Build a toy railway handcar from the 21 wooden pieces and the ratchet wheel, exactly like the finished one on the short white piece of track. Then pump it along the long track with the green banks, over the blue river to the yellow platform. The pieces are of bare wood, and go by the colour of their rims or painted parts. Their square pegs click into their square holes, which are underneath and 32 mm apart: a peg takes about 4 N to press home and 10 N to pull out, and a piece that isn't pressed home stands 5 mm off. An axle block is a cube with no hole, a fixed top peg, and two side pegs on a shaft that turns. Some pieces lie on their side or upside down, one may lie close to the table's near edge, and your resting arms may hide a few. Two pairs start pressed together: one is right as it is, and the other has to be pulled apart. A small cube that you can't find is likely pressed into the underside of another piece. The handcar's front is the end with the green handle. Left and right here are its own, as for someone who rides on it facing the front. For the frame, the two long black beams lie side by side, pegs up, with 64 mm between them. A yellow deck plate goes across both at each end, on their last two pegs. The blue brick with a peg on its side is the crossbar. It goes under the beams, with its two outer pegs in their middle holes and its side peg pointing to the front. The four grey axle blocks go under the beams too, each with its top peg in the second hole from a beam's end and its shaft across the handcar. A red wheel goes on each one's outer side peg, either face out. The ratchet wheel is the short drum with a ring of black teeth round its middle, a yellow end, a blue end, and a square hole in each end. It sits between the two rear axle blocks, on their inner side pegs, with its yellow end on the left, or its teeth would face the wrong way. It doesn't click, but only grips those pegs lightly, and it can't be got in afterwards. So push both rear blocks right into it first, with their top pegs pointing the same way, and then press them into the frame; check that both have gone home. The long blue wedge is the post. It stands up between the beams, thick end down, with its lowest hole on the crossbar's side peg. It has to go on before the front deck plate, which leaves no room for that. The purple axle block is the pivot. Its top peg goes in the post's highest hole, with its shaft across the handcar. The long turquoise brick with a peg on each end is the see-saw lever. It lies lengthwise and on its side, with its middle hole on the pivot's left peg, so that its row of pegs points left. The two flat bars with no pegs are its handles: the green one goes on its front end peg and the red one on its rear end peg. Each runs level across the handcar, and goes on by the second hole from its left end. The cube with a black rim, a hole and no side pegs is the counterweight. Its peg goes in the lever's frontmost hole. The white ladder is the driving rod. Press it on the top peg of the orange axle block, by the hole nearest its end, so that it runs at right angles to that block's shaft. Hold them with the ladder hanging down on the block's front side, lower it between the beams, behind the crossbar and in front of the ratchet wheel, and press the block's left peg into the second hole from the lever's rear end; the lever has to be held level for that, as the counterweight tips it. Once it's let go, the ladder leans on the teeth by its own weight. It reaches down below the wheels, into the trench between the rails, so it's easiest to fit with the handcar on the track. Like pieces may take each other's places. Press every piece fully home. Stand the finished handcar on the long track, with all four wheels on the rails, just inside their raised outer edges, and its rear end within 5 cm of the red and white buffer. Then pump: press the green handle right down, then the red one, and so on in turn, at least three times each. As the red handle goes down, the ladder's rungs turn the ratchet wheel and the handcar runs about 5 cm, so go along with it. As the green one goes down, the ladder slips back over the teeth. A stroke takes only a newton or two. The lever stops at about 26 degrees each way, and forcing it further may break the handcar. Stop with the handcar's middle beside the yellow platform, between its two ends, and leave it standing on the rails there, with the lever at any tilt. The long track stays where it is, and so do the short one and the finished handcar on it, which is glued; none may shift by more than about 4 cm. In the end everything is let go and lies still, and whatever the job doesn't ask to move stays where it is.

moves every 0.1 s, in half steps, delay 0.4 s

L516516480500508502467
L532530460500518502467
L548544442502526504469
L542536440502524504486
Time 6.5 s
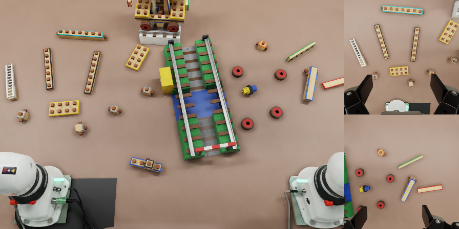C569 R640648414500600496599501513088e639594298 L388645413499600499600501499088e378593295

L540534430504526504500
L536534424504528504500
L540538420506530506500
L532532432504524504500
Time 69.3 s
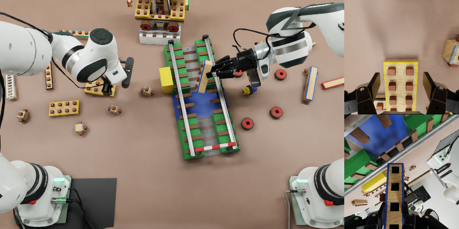C569 R534715376407535485494448415032e628601315 L434750379484599501489499401068e398601309

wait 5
L496506500
L496514500
L494520498
L494522498
L492528498
L490530498
L490530498
L490528498
L490526498
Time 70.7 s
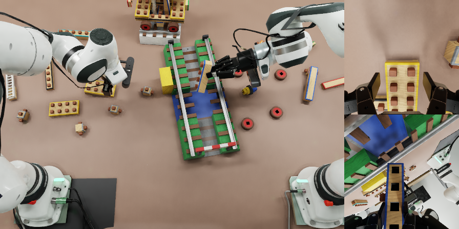C569 R534715376407535485494448415032e628601315 L434750380485599502488500401068e398601309

L492522498
L492520498
L492518498
L492516498
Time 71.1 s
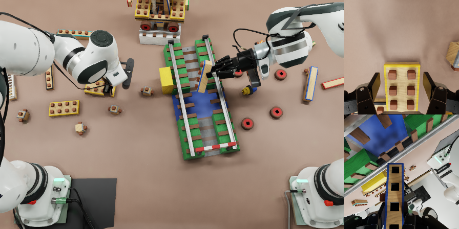C569 R534715376407535485494448415032e628601315 L434752380485599502488500401068e399602310

L492516498
L492514498
L492514498
L494510498
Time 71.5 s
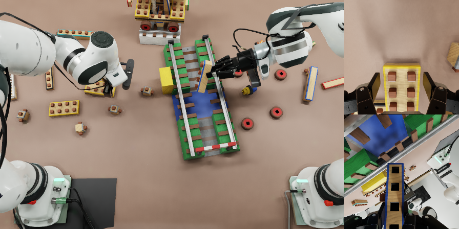C569 R534715376407535485494448415032e628601315 L434753380485599502488500401068e400602311

L498504500
hold
hold
hold
hold
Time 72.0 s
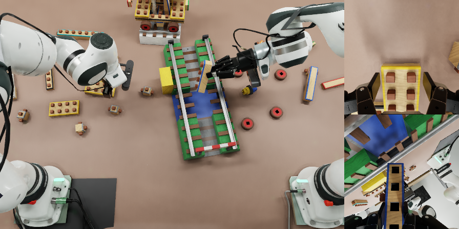C569 R534715376407535485494448415032e628601315 L433755379485599501489500401068e400603312

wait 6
L500496500500502502460
L500498500500502502460
L500498498500500502460
L500498498500500502460
L500498498500500502460
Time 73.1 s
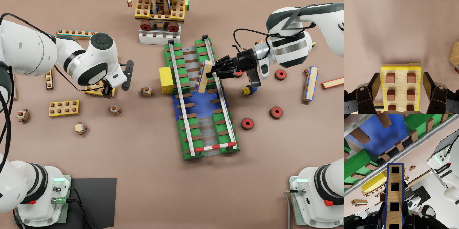C569 R534715376407535485494448415032e628601315 L433756380485599501489500401067e400603312

L500498498500500500460
L500498498500500500460
hold
hold
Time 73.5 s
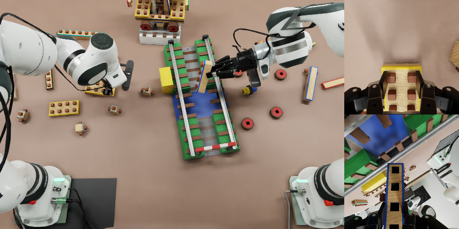C569 R534715376407535485494448415032e628601315 L433756380484599502488500401045e400603312

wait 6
L500472498
L500446500
L480424502
L460414506500498498490
L432430508500496494490
L410454506500494492490
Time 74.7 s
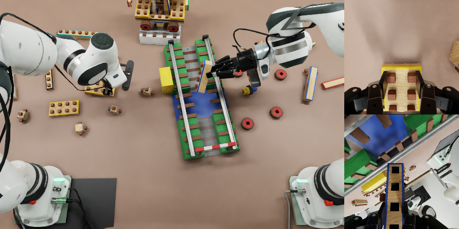C569 R534715376407535485494448415032e628601315 L433755380484599502488500401045e400602311

L398476502500492492490
L396492500500490490490
L402498502500490488490
L408500506502490488490
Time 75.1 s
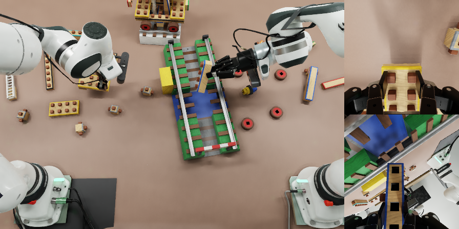C569 R534715376407535485494448415032e628601315 L428743382484599502491500400045e394598305

L410500506502488486490
L412500508502488486490
L412498508502486484490
L412498510504486484490
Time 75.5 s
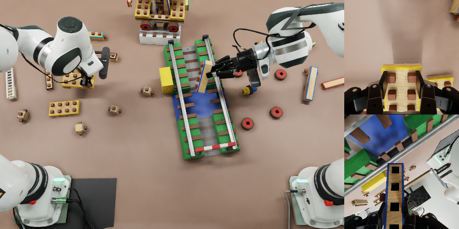C569 R534715376407535485494448415032e628601315 L411741383485599500498500400045e387596302

L410498512504486486490
L410500512504486486490
L410500512504486486490
L410500514504488488490
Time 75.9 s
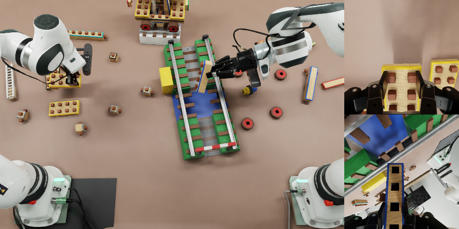C569 R534715376407535485494448415032e628601315 L397741384489599499506500400045e382595301

L410500514504488488490
L412500516504490490490
L420502518504492490490
L430502520506494492490
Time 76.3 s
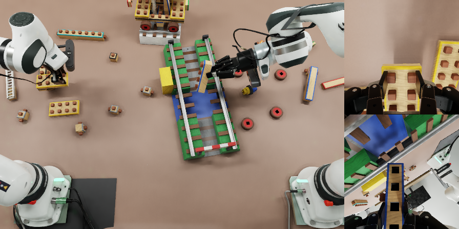C569 R534715376407535485494448415032e628601315 L383741386494600498515499401045e378594300

L442502522506496494490
L450504524504498496490
L468506524
L478514522
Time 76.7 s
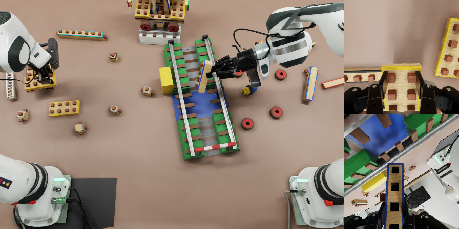C569 R534715376407535485494448415032e628601315 L370741386498600498521498402045e376594301

L486524520
L486530520
L486536520
L484538522
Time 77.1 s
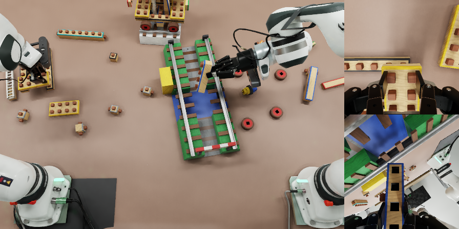C569 R534715376407535485494448415032e628601315 L364740386500600499523499403045e374595301

L484538522
L484536522
L486530522
L486524522
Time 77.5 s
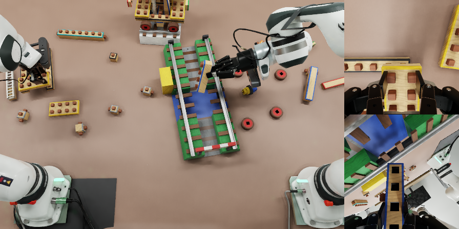C569 R534715376407535485494448415032e628601315 L363742386501600498523498403045e375595302

L488518522
L490516524
L490516524
L490516522
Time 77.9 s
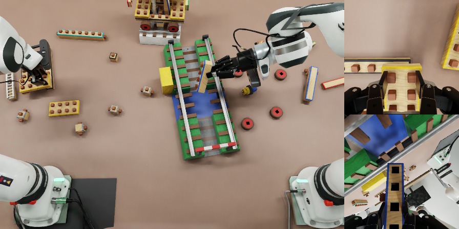C569 R534715376407535485494448415032e628601315 L363745386501600498523498403045e375596304

L490516518
L492514512
L496508508
hold
